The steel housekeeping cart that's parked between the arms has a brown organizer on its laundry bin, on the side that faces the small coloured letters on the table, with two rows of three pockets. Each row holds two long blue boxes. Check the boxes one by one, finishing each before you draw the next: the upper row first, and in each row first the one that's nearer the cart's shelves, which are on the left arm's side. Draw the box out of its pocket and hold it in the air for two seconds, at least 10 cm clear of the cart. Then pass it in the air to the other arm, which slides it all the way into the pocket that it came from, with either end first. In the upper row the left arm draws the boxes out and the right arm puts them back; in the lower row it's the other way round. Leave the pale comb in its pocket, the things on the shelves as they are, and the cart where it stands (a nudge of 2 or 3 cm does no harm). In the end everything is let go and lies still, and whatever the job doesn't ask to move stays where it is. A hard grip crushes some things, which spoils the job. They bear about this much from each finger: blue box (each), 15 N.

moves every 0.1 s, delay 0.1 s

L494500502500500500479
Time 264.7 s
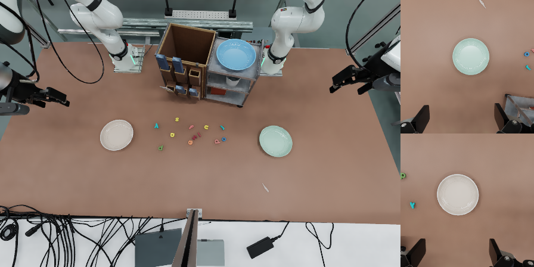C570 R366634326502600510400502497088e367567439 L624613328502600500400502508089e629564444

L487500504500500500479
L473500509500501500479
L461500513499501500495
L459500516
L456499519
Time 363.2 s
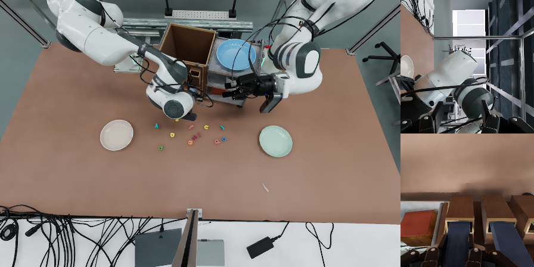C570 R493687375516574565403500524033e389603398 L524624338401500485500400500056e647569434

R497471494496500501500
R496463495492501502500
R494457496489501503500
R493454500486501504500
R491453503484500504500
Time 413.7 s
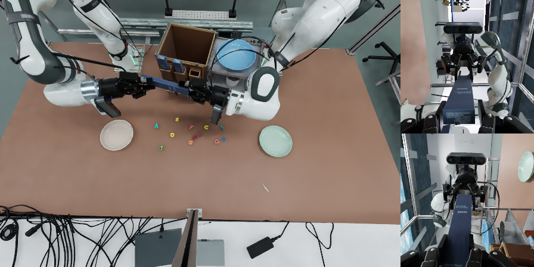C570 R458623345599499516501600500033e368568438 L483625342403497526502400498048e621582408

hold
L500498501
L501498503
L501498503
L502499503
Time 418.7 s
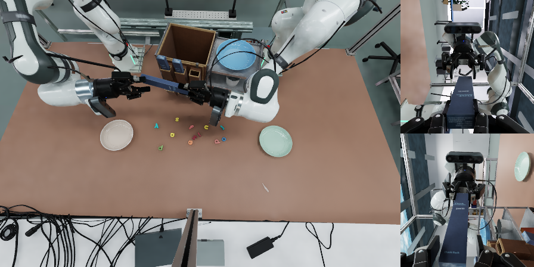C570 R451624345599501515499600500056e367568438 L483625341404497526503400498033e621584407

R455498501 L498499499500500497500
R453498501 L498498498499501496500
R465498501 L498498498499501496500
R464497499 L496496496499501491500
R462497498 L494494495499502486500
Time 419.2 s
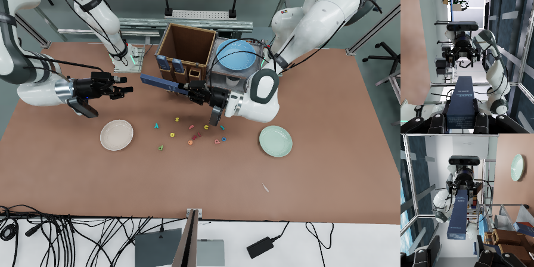C570 R435624345599501515499600501056e364567439 L483624341404497526503400498033e620583407

R464497498 L493494495499503483500
R467496495 L492493493498503478500
R473496494499498498500 L491494492497503474500
R483496495499498497500 L491495492496502471500
R491497495499498497500 L491494492496502470500
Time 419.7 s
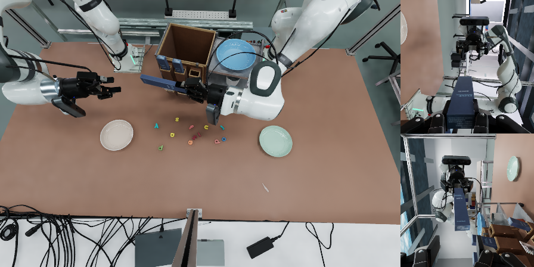C570 R424624344599502514497600501056e362567439 L481622341406514532484401498033e618583408

R495497496499498497500 L493496493496501469500
R496498496499497497500 L495498495496502470500
R496498496499497497500 L498501499496502470500
R496498496499497497500 L500504501497503470500
R497498495500498497500 L501509503497502470500
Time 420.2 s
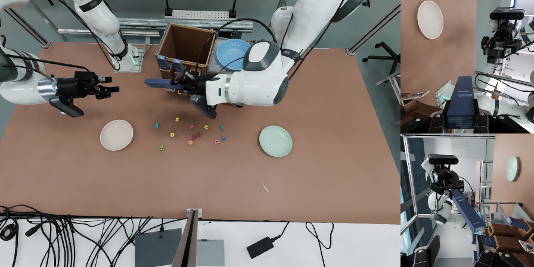C570 R423624344599503514497600501056e361568439 L479621343419547535451413503033e610583410

R497499495500499497500 L501513504497502471500
R498500497 L501520506497502472500
L502524508497502472500
L503530511497501471500
R502500501 L504533513496501471500
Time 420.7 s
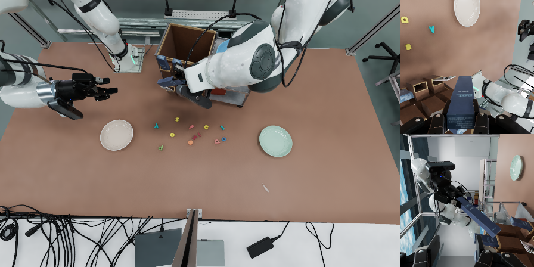C570 R421624343599499515501600501056e359569436 L481626351442571539425434509033e602586410

R502500502 L503535514495500474500
R501500502 L503536514495500476500
L503535512495499479500
L504533509495499481500
L503529506495498484500
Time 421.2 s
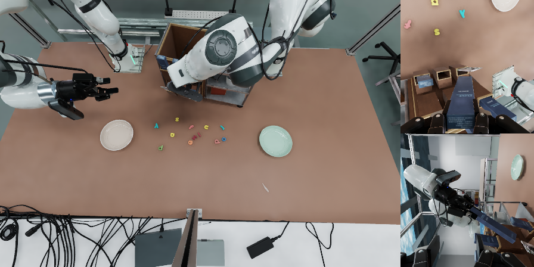C570 R422624343599499516501600501056e359569436 L482638362466584541411457514033e594590411

L502527504494498485500
L502524502494498487500
L501523501494498488500
L501521499494498489500
L501521498494497489500
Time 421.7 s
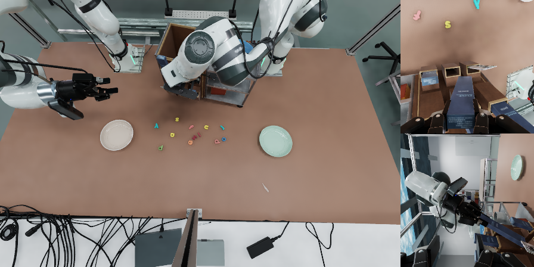C570 R422623343599499516501600500056e359569436 L481647368477588542407468516033e590592412

L501520497494497490500
L501518497494497491500
L501514495494498492500
L502512494494498492500
L502511493494497493500
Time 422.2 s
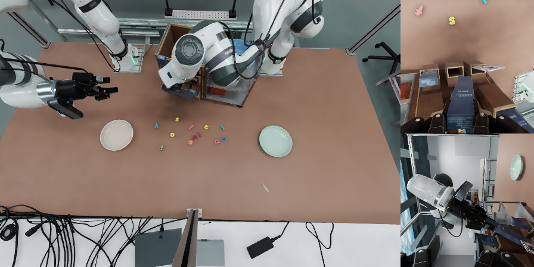C570 R422623344599500516500600500056e360568437 L480653371482589542405473517033e588594412

L502511492494497493500
L502510492494497494500
L503511493494497494500
L503511494494497494500
L503510493493497495500
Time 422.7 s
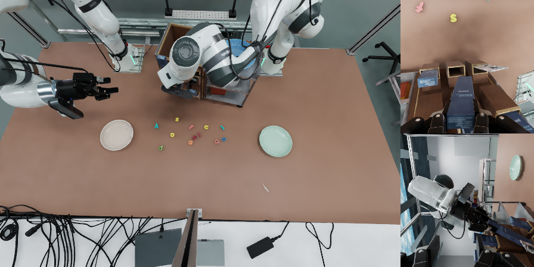C570 R422624344599500516500600500056e360568437 L480656373484589542405475517033e587595412

L503507491493497495500
L502505489493497496500
L502503488492497496500
L502503488492497496500
L502503488492497496500
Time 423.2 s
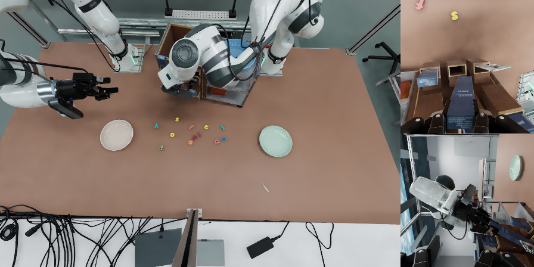C570 R422624344599500515500600500056e360568437 L480657373486589542404476517033e587595413

L502502490494497497500
L501499494496498498500
L502498496497499499500
L502498498
hold
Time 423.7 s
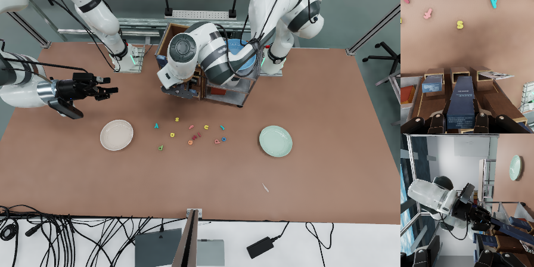C570 R422624344599500515500600500056e360568437 L480658371487592537403480516033e586594413

hold
L501502501
L500502501
hold
hold
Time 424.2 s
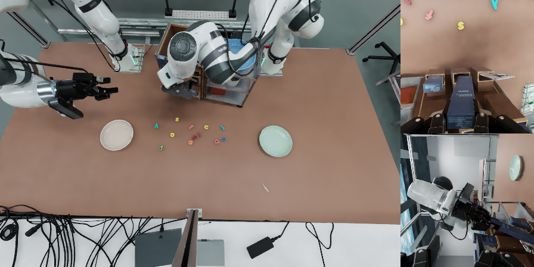C570 R422624344599500515500600500056e360568437 L480658371487592536403480516033e586594414

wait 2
L501501500
L503503500
L503505501
L504506502
L504506502
L504505502
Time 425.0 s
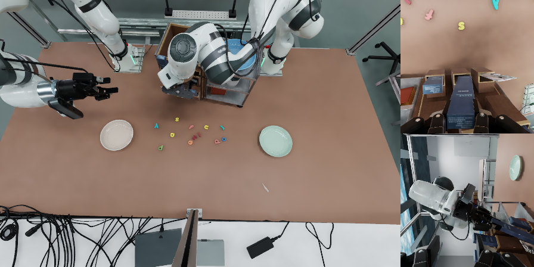C570 R422624344599500515500600500056e360568437 L480660371487593536403481516033e586593414

L504505502
L504505502
L505503501
L506501500
L507500500
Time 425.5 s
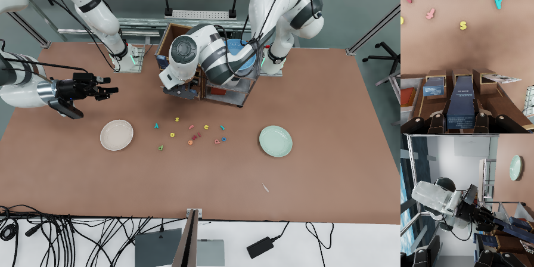C570 R422624343599500515500600500056e360568437 L481662371488593535403481515033e587592415

L507499499
L505500500
L503500501
L501502503
L501504504
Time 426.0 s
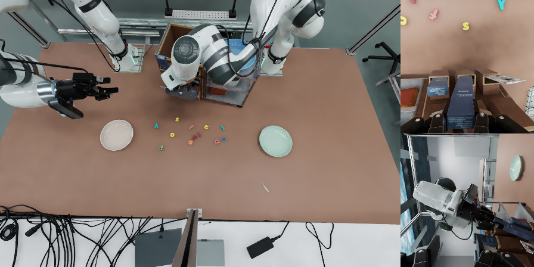C570 R422624343599500515500600500056e360568437 L483662371488593535403482515033e588591415

L500505504
L500506504
L501503503
L501501503
L501499503
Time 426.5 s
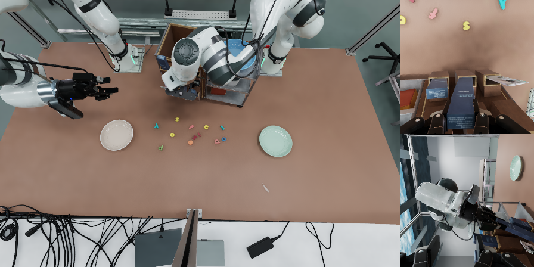C570 R422624343599500515500600500056e360568437 L483665372488593535403482515033e588591415

L501498502
L500498502502501502500
L500498502502501502500
L500498502
L499498502
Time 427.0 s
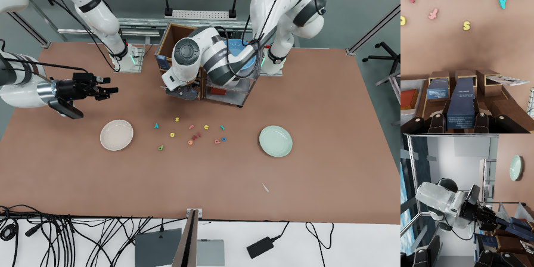C570 R422624343599500515500600500056e360568437 L483665372488593535403482516033e589590415

L499498503
L498498503
L498499503
L498499502
L499500501
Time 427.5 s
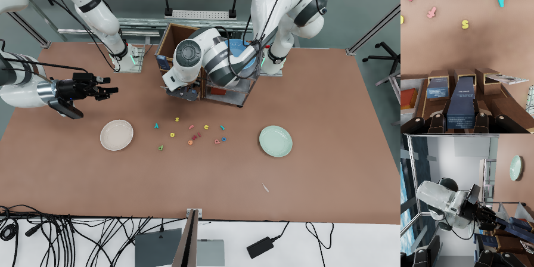C570 R422624343599500515500600500056e360568437 L483664372487592536403480516033e589590415

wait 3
L498502501500500499500
L497504502500501498500
L494509504499501496500
L492514506499502494500
L490519507498502492500
L489522506497503491500
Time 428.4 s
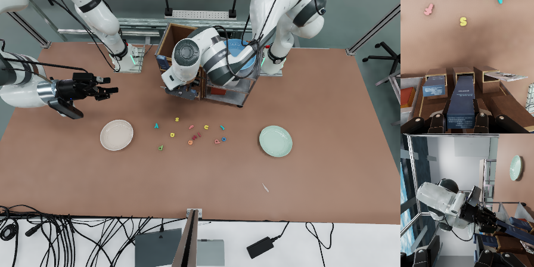C570 R422624343599500515500600500056e360568437 L482665374488592537403481517033e588591415

L489523502496502490500
L489522499496502490500
L490522498496502490500
L491523497496502490500
L492523496495501490500
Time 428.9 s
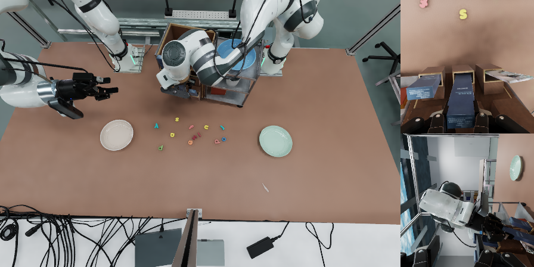C570 R422624343599500515500600500056e360568437 L479671379496593537403487521033e583595415

L493523496495501491500
L495517494495500492500
L497515493495500493500
L498514493495500493500
L499512492495500493500
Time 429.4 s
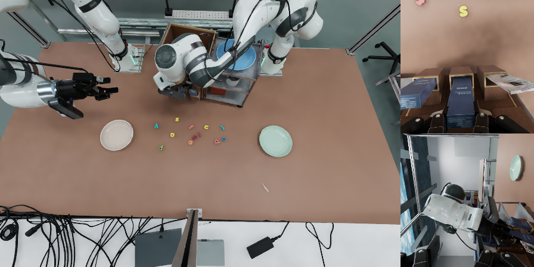C570 R422624343599500515500600500056e360568437 L477677381501593536403492523033e579600415

L499512493495500493500
L499513493495500494500
L499513493495500494500
L499514493496500494500
L499514493495500494500
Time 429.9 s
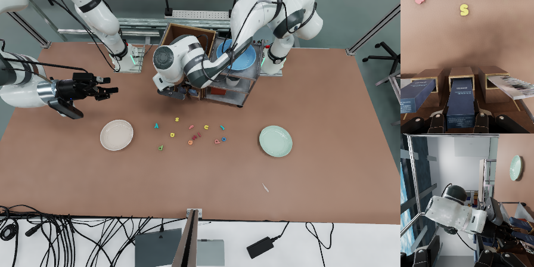C570 R422624343599500515500600500056e360568437 L477680382503593536403494524033e577602415

L499512493495500494500
L499510492495500495500
L499508491495499495519
L500506490495499495519
L500506490495499495518
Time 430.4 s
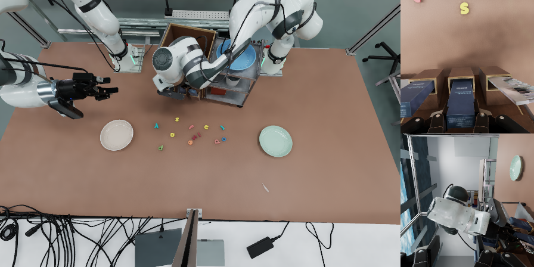C570 R422624343599500515500600500056e360568437 L477681383504593536403495524040e576603415

L500506491495500495506
L497505492496500497500
L495501493
L495497494
L498494494
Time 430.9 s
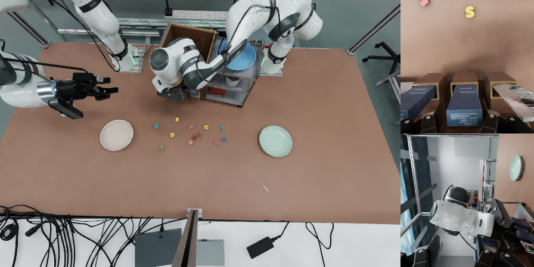C570 R422624343599500515500600500056e360568437 L477685382509594533403501524052e574606415

L500494496
L501495498
L501498500
L502500502
L502500502
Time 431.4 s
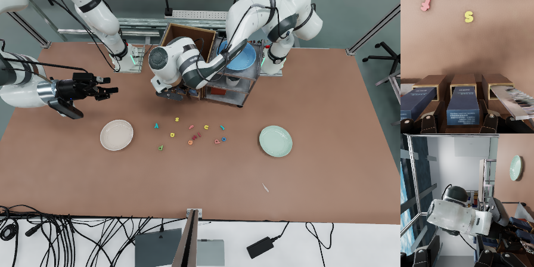C570 R422624343599500515500600500056e360568437 L476683380508594532403500524052e574606415

L502500502
L502500502
L502500502
L502500502
L502500502
L502500501
L501499501
L501498501
L500498500
hold
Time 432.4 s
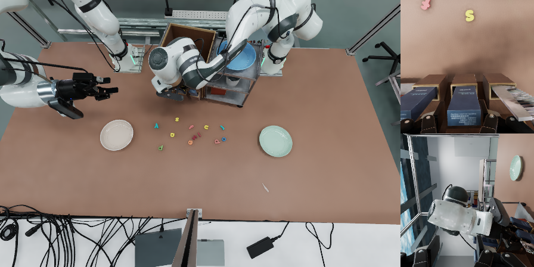C570 R422624343599500515500600500056e360568437 L476683380508594532403500524052e574606415

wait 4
L498497499
L497494498
L496488496500500500508
L495484494500500500508
L495480493501500500508
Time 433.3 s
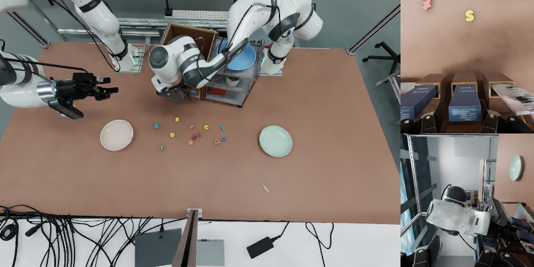C570 R422624343599500515500600500056e360568437 L477681380508594532403500524056e574606415

L495480492
L493482492501500500508
L492485492501500500508
L492487491501499503508
L492487489502498506500
